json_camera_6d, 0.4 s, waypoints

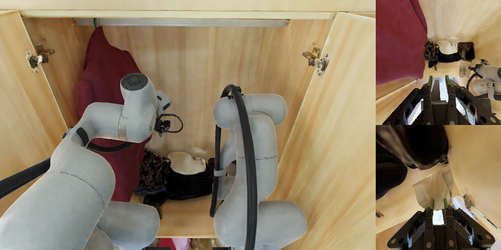R 251 413 1128, 8 76 65, 92 20 -34, 32. L -133 34 831, 0 43 90, 100 -1 0, 41. Camera 1172, 1 -81 -59
{"right": {"position": [0.251, 0.413, 1.128], "rotation": [0.385, -0.624, 0.680, 0.919, 0.196, -0.341], "gripper": 0.032}, "left": {"position": [-0.133, 0.034, 0.831], "rotation": [-0.005, -0.903, 0.430, 1.000, -0.007, -0.002], "gripper": 0.041}}

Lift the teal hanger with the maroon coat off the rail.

{"right": {"position": [0.250, 0.394, 1.100], "rotation": [0.388, -0.614, 0.687, 0.918, 0.195, -0.345], "gripper": 0.032}, "left": {"position": [-0.133, 0.034, 0.831], "rotation": [-0.005, -0.903, 0.430, 1.000, -0.007, -0.002], "gripper": 0.042}}
